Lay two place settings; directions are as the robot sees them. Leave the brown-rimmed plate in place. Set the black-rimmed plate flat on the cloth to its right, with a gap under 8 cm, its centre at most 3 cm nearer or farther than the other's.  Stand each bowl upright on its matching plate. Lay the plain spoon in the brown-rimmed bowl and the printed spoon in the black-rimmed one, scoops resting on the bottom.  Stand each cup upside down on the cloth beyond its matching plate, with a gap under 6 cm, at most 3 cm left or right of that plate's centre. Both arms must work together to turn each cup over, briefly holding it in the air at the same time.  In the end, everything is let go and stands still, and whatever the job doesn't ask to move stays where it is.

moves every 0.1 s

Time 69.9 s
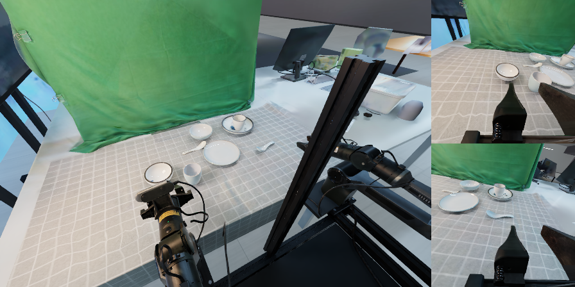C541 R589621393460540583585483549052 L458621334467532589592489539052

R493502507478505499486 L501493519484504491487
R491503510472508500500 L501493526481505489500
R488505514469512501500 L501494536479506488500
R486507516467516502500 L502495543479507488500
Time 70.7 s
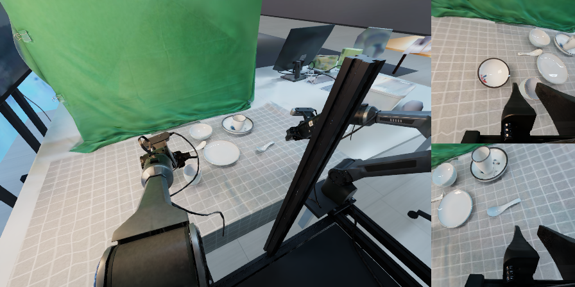C541 R580625402476583549596515523038 L459618360489573568593483533039

R480517522471533504500 L504504573487503493500
R480518522473535503500 L505506574488502494500
R479520522475537502500 L505506574491501496500
R479520522476539501500 L504508574492500497500
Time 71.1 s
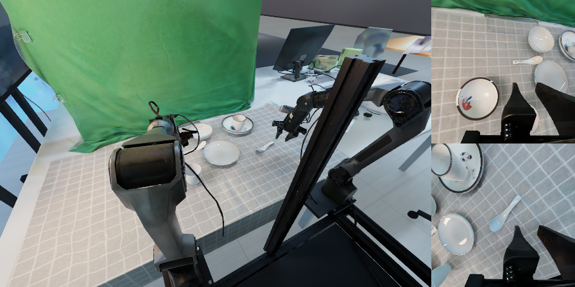C541 R572632412489596525595518473038 L460621388497583555592481533039

R479521522478540500500 L504511573494499497500
R479522521479540498500 L504512573495498498500
R482521517483535497500 L504513571497497498500
R485519514486530497500 L504514570499496499500
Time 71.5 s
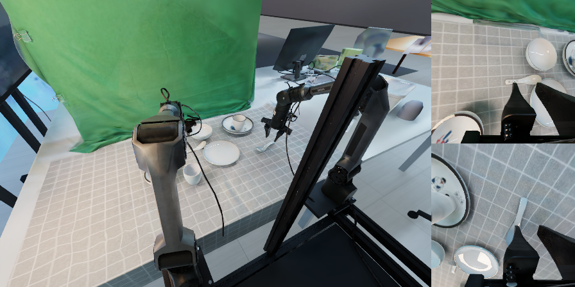C541 R565639420496600508575508434038 L461626412498586551591481536039

R490514508489521497500 L504515567500496500500
R494510505492515498500 L504516564501496500500
R497506501495508498500 L504515553502496500500
R499503499497504498500 L504513543502496500500
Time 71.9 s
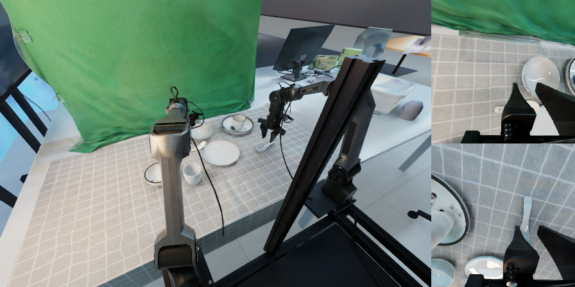C541 R562642422498600502564502423038 L462632433496585552589480540039

R501502497 L504509529502497500500
R501501497 L503505520
R501501498 L502501510
R502501498 L502499505
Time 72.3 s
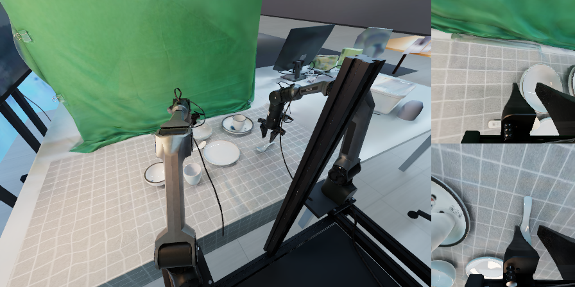C541 R562642422498600502563502422038 L462635439495585552588480542039

R502501498 L502498502
R502502498 L502498502
R501502497 L502498502
R501501497 L502498502
R501501497 L502498502
R502501498 L502498502
R502502498 L502498501
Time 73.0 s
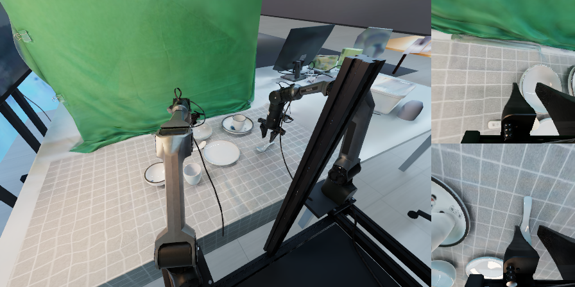C541 R562642422498600501563502422038 L462635439495585553588480542039

R502502498 L502499501
R502501498 L503499501
R501501498 L502499501
R501502497 L502499501
R501502497 L502499501
R502502498 L502499501
R502502498 L502499501
R502501498
R501502497
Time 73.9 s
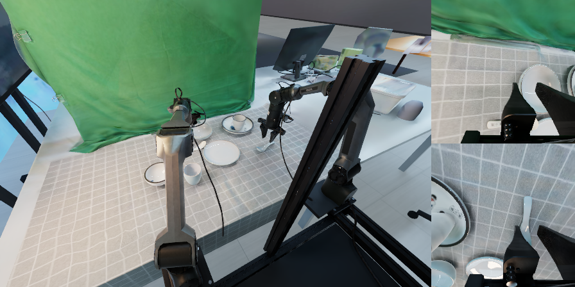C541 R562642422498600501563502422038 L463635439495585553589480542039

R501502497
R502502498
R502502498
R502502498
R502502497
R502502497
R501501498
R501502497 L501504501
R502502497 L502507501
R502502498 L504515502
R502502498 L505522504
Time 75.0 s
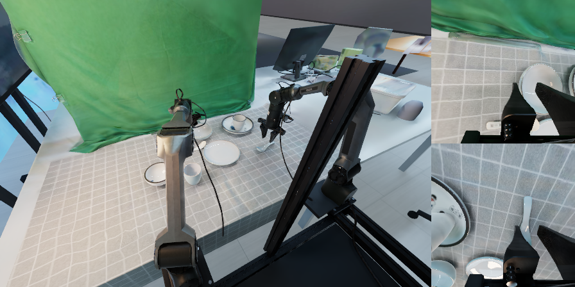C541 R562642422498600501563502422038 L463637439495585552588480542039

R502501498 L506526504
R501501497 L505526504
R501502497 L504519503
R501502497 L502512503
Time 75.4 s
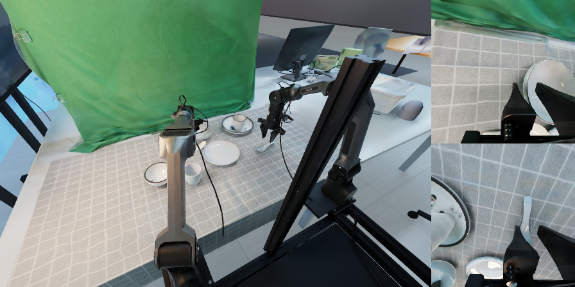C541 R562642422498600501563502422038 L465644440495585552588480542039

R502501498 L501506502502500500461
R502501498 L500503502502500500461
R502502498 L501502501501500500477
R502502497 L501500501501500500494
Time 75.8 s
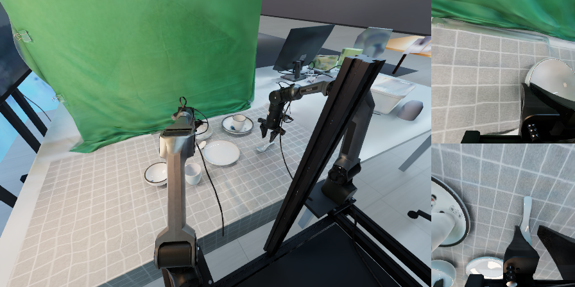C541 R562642422498600501563502422038 L465645440495585552588480542007

R502502497 L500501501501500500494
R502502498 L500501501501500500494
R502501498 L500497501
R501501497 L500494502
R501502497 L500488502
R501502497 L500482501
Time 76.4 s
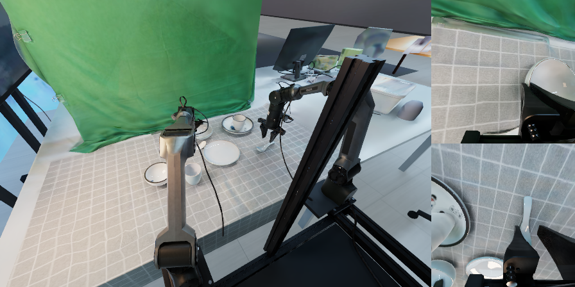C541 R562642422498600501563502422038 L465645440495585552588480543007

R502501498 L501471501
R502502498 L501461502503501501495
R502502498 L505455499504502501495
R501501497 L508452495505503500495
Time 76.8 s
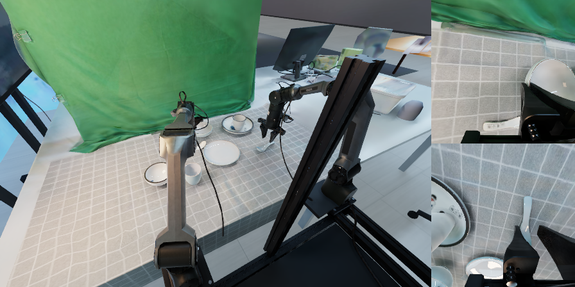C541 R562642422498600501563502422038 L465639438494587549588481543007

R501502497 L515457488505506500495
R502502497 L520464482505508500495
R502501498 L527478474504510500495
R502502498 L532486471504512499495
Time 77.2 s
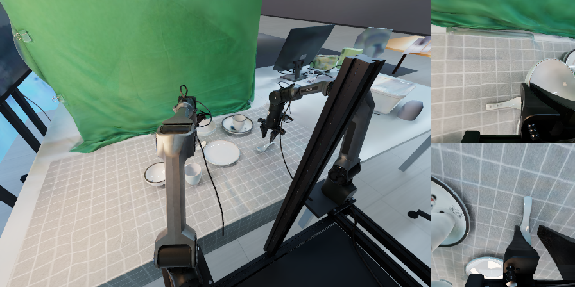C541 R562642422498600501563502422038 L471632430497587549592483535007

R502502498 L535492469505513498495
R501502497 L537495468506513498495
R501502497 L536500468506513498495
R501502498 L535504468506512498495
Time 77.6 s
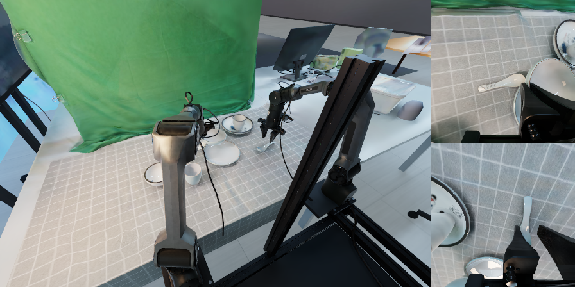C541 R562642422498600501563502422038 L482635417506588548596482521007

R502502498 L530505473506510498495
R502502498 L525504478506509499495
R502501498 L517499488507506499495
R502501498 L512496494507503499495
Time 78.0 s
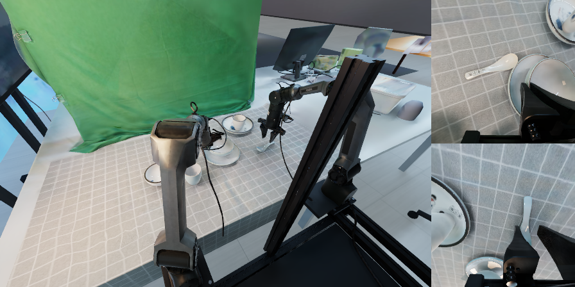C541 R562642422498600501563502422038 L489640407511588547598482510007

R501501497 L506491501506501498495
R501501497 L503489504506500498495
R501501498 L502488506505499498495
R502501498 L501488506505499498495
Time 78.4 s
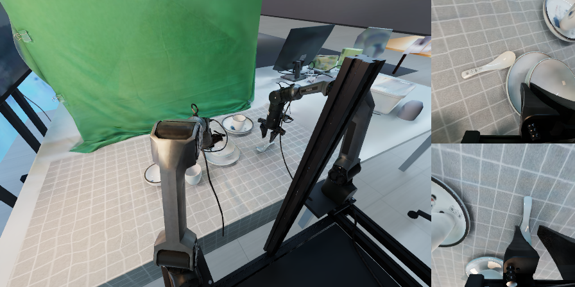C541 R562642422498600501563502422038 L491641406512587548598482509007

R502501498 L501488505505499498495
R502501498 L500488505505499498495
R501501497 L500489505505498499495
R501502497 L500489505505498499495
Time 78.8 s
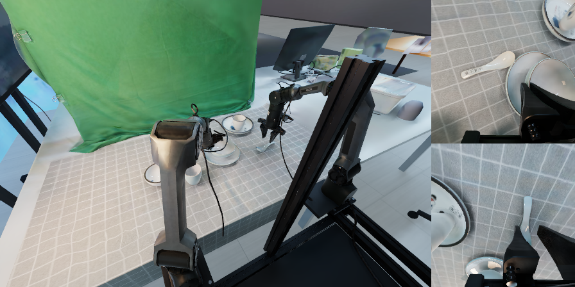C541 R562642422498600501563502422038 L491641406512587548598481509006

R502502497 L500489505505498499495
R502501498 L500489505505499499495
R502501498 L500489506505499499495
R502502497 L500489506505499499495
R501501497 L500488505505499499495
R501501497 L500488505505499499495
R502502498 L500489505505499499495
R502501498 L500489505505499499495
R502501498 L500489505505499499495
R501502497 L500489506505499499495
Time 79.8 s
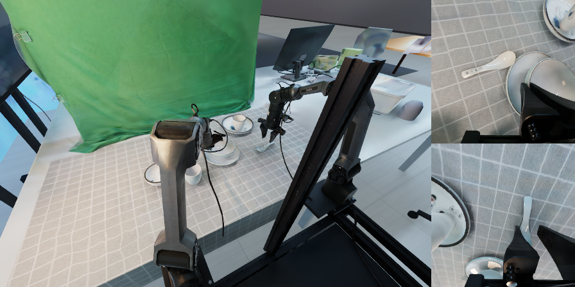C541 R562642422498600501563502422038 L491640407512587548598481509006

R501501497 L501489506505499499495
R502501498 L500490505504499499495
R502501498 L501492504503499499495
R502501498 L501492503503499499495
R502501498 L501492503503499499495
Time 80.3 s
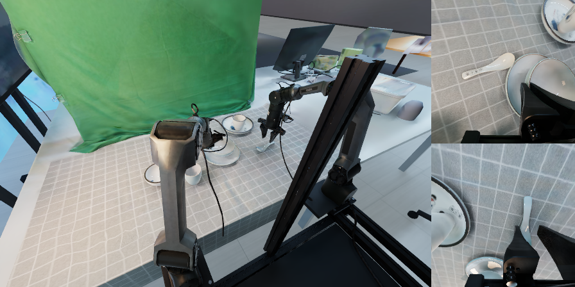C541 R562642422499600501563502422038 L491640407512586549598481509006

R502502497 L500492504503500499495
R501501498 L500493504503500499495
L500493503503500499495
L500493503503499499495
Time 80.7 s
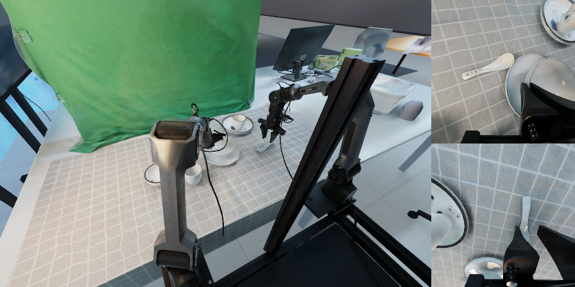C541 R562642422499600500563501422038 L491640407512586549598481509006

L500493503503499499495
L500493504503499498495
R501504499 L500494504503499498495
R501507499 L499496504502499499495
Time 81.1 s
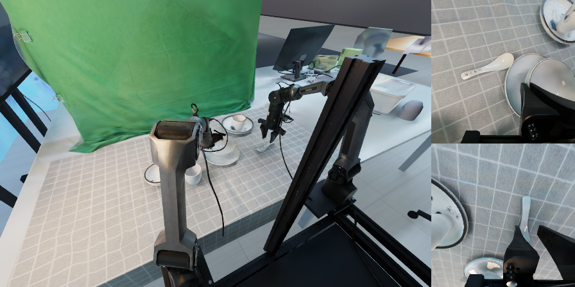C541 R562642422499600500562500422038 L491640407513586549598481508006

R501513498 L499501504
R501519498500499500500 L498506504501498498495
R501523498 L498511504
R501524499 L498514503
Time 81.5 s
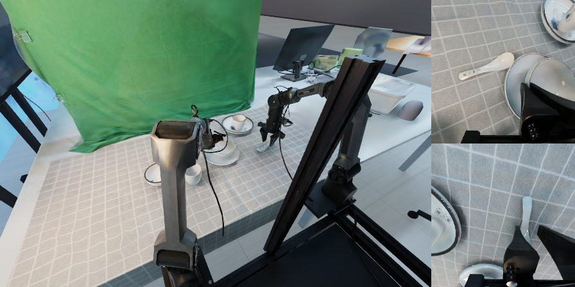C541 R563647421500600499562499422038 L491642407513586549598480509006

R500522500 L497512502
R500519500 L497508503501499498495
R500514500 L497505502
R500510499 L497504501
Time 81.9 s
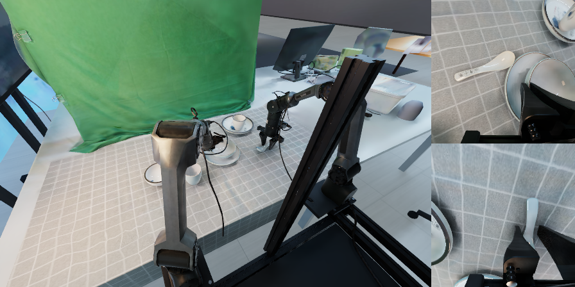C541 R563653421500600499562499422038 L492643408514585550597479508006

R500507499 L497504500500499500525
R500505499 L497505500499499500525
R500503499501499500462 L497505500499499500517
R500503499501499500462 L496505499
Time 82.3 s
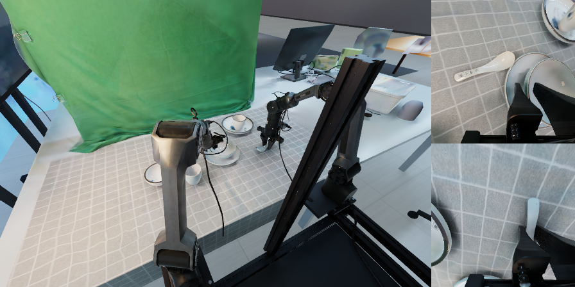C541 R563653421500600499563499422020 L492643408514585550597478508030

R500503499501499500477 L496502499
R500504499500499500484 L495498499
R501504500500499500484 L492490496
R501504499501499500484 L490481492499501501500
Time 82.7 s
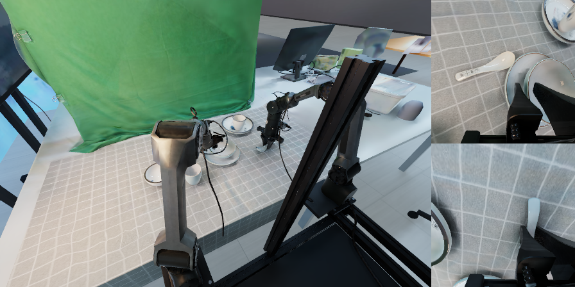C541 R563653421500600499563499422017 L491642407515585550597478509030

R500501499 L485471478498505504540
R500499499 L480466466498509506540
R498491499501497500490 L475471445496515510540
R495484500502495500490 L472479430495519512534
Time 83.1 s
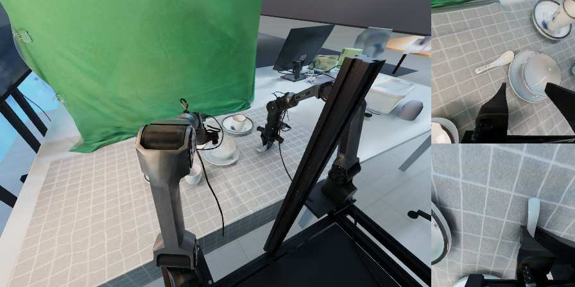C541 R563653421500600499563499422017 L486630400514586550599483501077

R484473501505488500490 L471489419494521513521
R474465501508482499490 L472495415493522512507
R458461501512473497490 L478500423494519510500
R448461500514467496490 L483504433495516508500
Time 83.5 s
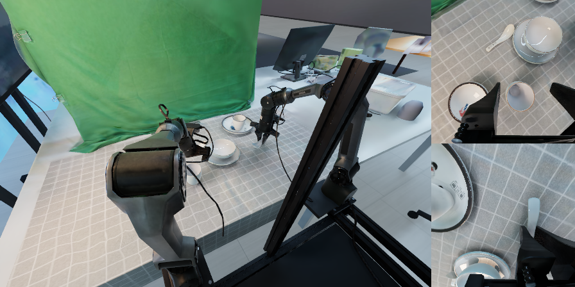C541 R552643421501600508578504438017 L475625372512590543597499476098

R437463499516463495490 L489506452496511505500
R432467499517462493490 L493506466496507503500
R428475499518464491490 L497505481497504500500
R426481499518465490490 L500505489497502499500
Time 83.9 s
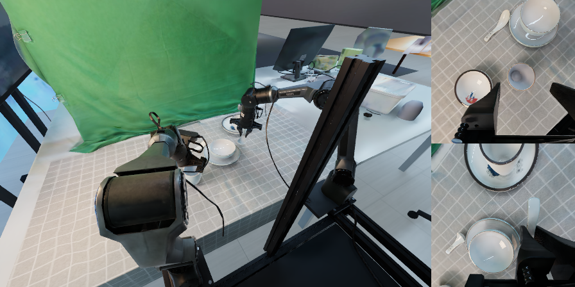C541 R528633420501596527597506476017 L473625362511591541595503468098

R432490498517470491490 L501505493
R437497498517474491490 L501505494
R452504499514481493490 L501505494
R463508500511485494490 L501504494
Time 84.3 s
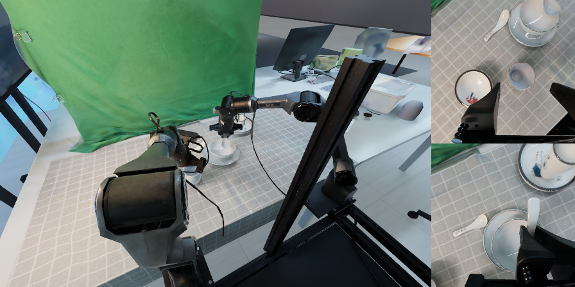C541 R508634418499591542600499504017 L473625362511591541595503468098

R480508502507491497490 L502505494
R490506503504495498490 L502505494
R496501503502497500490 L502504494
R497498503 L501504495
